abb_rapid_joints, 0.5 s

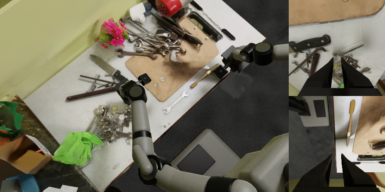R joints -40 88 -57 -135 -7 38 -59, 332 -279 123, 0 0 -100, 100 -2 0, 24. L joints -48 20 -56 -70 -28 29 -73, 539 119 48, 0 1 -100, -99 10 0, 22. Camera 240 294 1238, 21 -19 -96, -67 -74 0
T_ROB_R: MoveAbsJ [-39.7,88.0,-57.4,-135.2,-6.6,37.6,-59.2], vmax, fine, tool0;
T_ROB_R: g_MoveTo 24.2;
T_ROB_L: MoveAbsJ [-48.3,19.9,-56.0,-69.7,-27.7,29.3,-73.4], vmax, fine, tool0;
T_ROB_L: g_MoveTo 21.9;

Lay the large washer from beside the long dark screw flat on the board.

T_ROB_R: g_MoveTo 24.9;
T_ROB_L: MoveAbsJ [-47.7,12.1,-66.4,-81.6,-26.6,51.2,-72.3], vmax, fine, tool0;
T_ROB_L: g_MoveTo 17.2;
